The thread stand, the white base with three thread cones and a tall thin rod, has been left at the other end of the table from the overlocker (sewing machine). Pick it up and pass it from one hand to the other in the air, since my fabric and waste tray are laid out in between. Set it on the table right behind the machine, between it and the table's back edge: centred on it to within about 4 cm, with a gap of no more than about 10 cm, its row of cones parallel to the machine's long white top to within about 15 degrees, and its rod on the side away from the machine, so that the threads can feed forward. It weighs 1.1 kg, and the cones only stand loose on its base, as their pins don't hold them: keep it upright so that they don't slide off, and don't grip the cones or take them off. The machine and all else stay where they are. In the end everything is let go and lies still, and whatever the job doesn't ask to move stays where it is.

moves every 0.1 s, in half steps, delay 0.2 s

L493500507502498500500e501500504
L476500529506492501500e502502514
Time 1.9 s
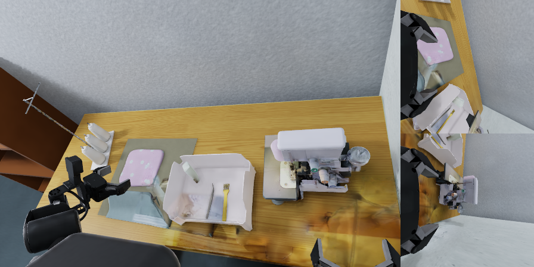C549 R519662288512525596599498489107e497620155 L367667354549559565580499441107e361657242

L449498559515482504500e504504528
L426492584521474505500e505506542
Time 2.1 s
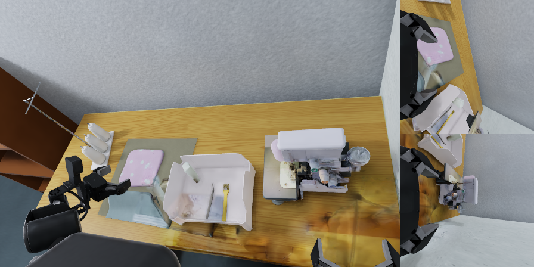C549 R519662288512525596599498489107e497620155 L366667355548558566581499442107e361657243

L406488601525468503500e507506556
L388482612531462502500e509504565
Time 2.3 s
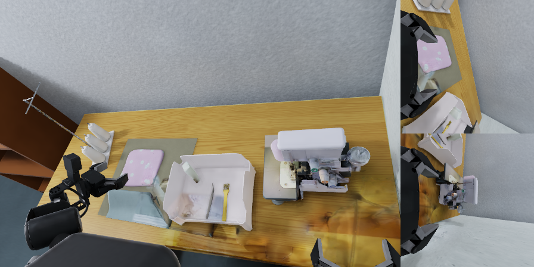C549 R519662288512525596599498489107e497620155 L360667362541555573585505448107e361657246

L373478611532456500500e511502569
L366474604532452498500e512498573
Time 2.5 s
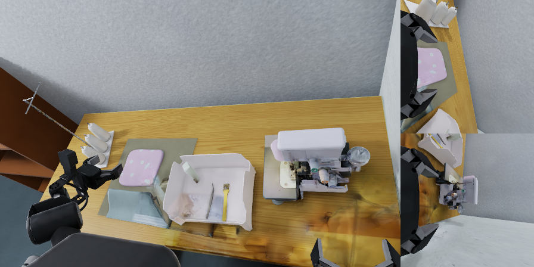C549 R519662288512525596599498489107e497620155 L350666372531548582591511460107e362658251

L363470593534448496500e510494575
L365470578533448492500e512490573
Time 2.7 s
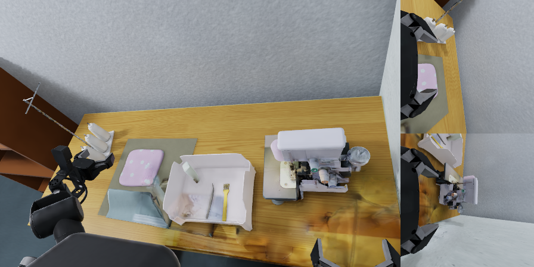C549 R519662288512525596599498489107e497620155 L337664384516538591596515477107e363658258

L373476561529450490500e509486571
L383480546527452488500e509484565
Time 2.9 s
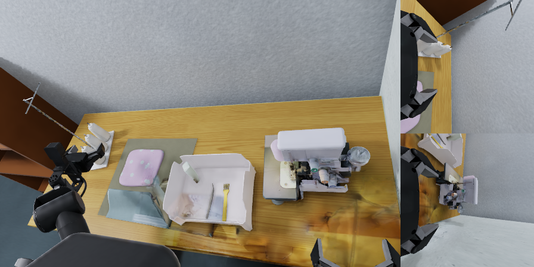C549 R519662288512525596599498489107e497620155 L323660392499526596599515497107e364657265

L401486529522456487500e508484558
L420494519519464487500e506484548
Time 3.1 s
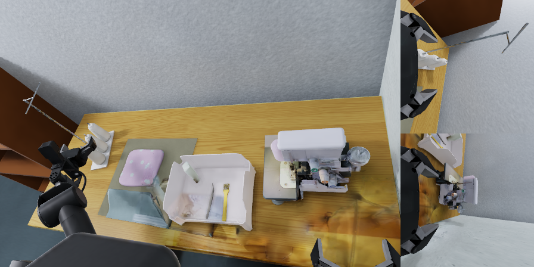C549 R519662288512525596599498489107e497620155 L310658398482517597598511517107e365656272

L443496511513474490500e505486536
L464498505507484495500e503492522
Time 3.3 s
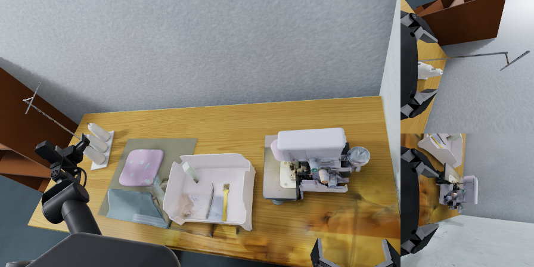C549 R519662288512525596599498489107e497620155 L300657401468510594595505532107e366655277

L486496502504492497500e501496508
L494498501
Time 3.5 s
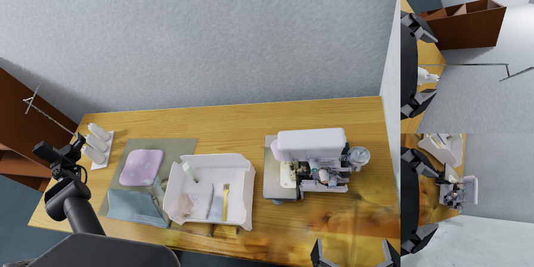C549 R519662288512525596599498489107e497620155 L296657402461508592592501539107e366654280

hold
hold
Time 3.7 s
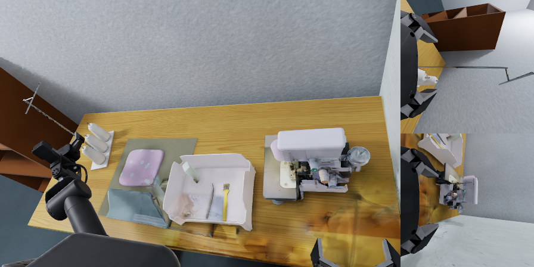C549 R519662288512525596599498489107e497620155 L294657402459507591591500542107e367653281

hold
hold
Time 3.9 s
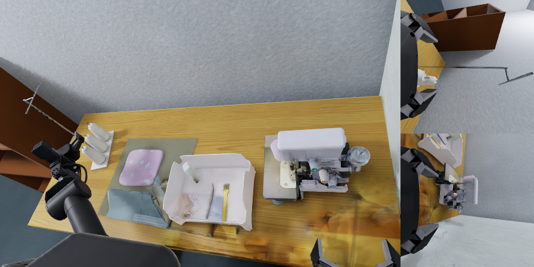C549 R519662288512525596599498489107e497620155 L294656402458507591591500542107e366653281

L489506526500502500463
L478512551500502500463
L474512564500502500460
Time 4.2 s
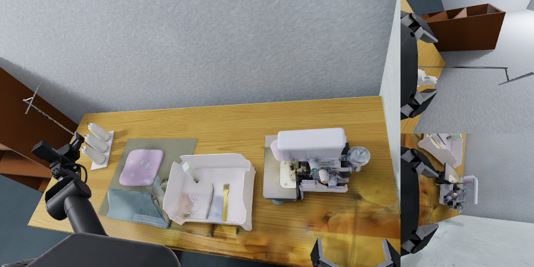C549 R519662288512525596599498489107e497620155 L294657402459507591591500542103e366652282

L476514564500502500465
L484510546500502500462
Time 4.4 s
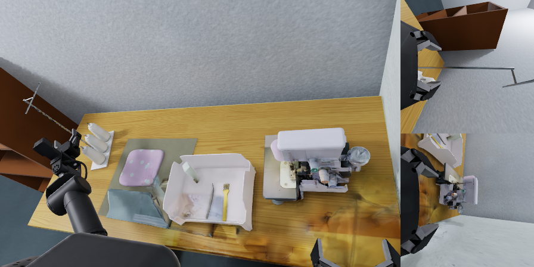C549 R519662288512525596599498489107e497620155 L291658408459507591591500541074e363648288

L492506529500502498473
L498504514500502498460
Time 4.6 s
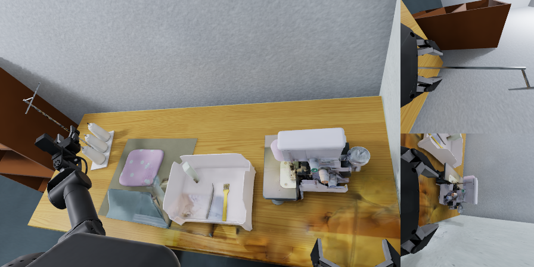C549 R519662288512525596599498489107e497620155 L289659413459507591591500541051e360642294

L501500506500500500466
L500500500500500502479
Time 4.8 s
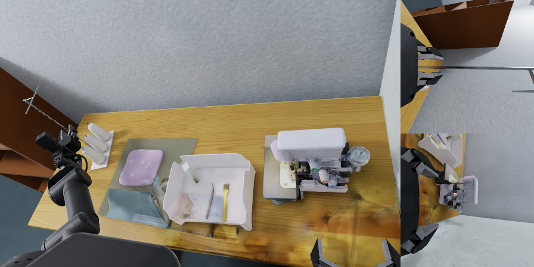C549 R519662288512525596599498489107e497620155 L288660416460507591592500540028e358638298

L498500498500500500494
L500500500500500500494
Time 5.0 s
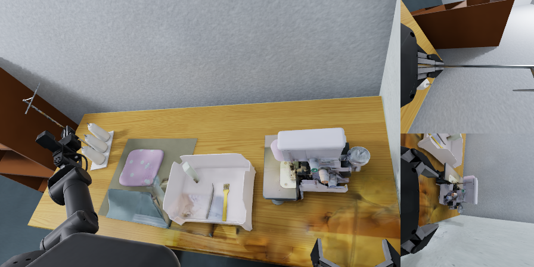C549 R519662288512525596599498489107e497620155 L288660416460507592592500540007e358637298

L500500500500500500494
L502486500
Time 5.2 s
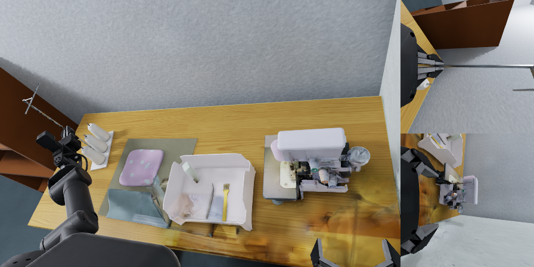C549 R519662288512525596599498489107e497620155 L288660416460507591592500540007e358637298

L504474497
L516442496
L526414495504502501494
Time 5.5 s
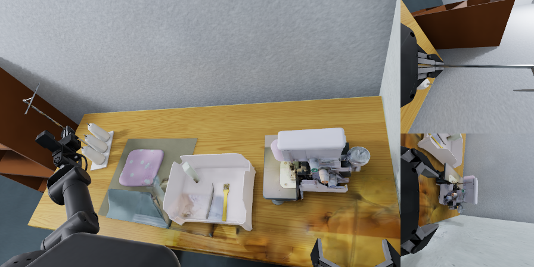C549 R519662288512525596599498489107e497620155 L288660416460509591592500540007e359638297

L538390495509504505494
L540380495511504505494
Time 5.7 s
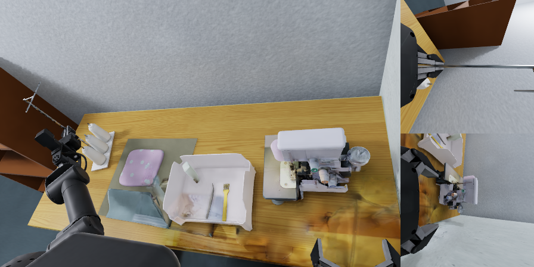C549 R519662288512525596599498489107e497620155 L291659415461512591592500539007e361642295

L540404497509504505494
L536426499508506503494
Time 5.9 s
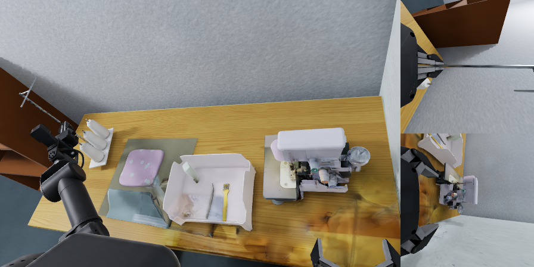C549 R519662288512525596599498489107e497620155 L295650415462512592592500538007e363645292

L520450501506504503494
L508462501506502503494
